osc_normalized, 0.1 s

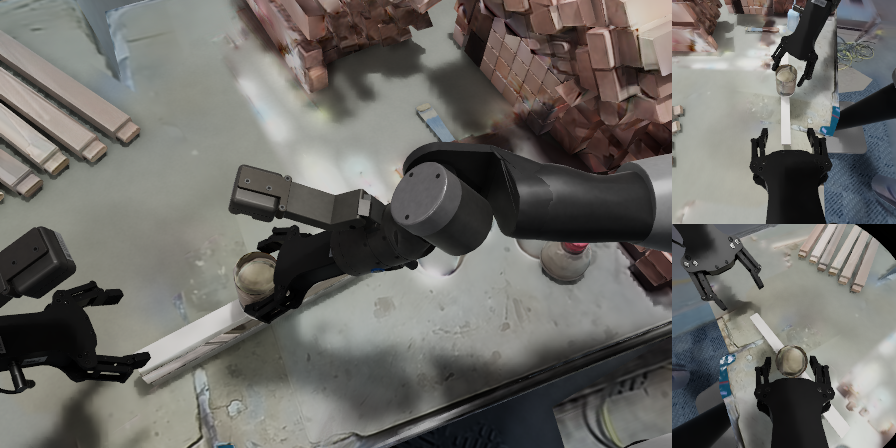R 418 3 127, 40 58 -71, 82 -57 0, 72. L 416 154 160, 3 -72 -69, -100 -4 0, 71. Camera 125 59 766, 43 -22 -87, -46 -89 0

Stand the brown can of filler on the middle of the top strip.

[-0.015, -0.020, 0.024, 0.000, 0.000, 0.000, -1.00, 0.000, 0.000, 0.000, 0.000, 0.000, 0.000, -1.00]
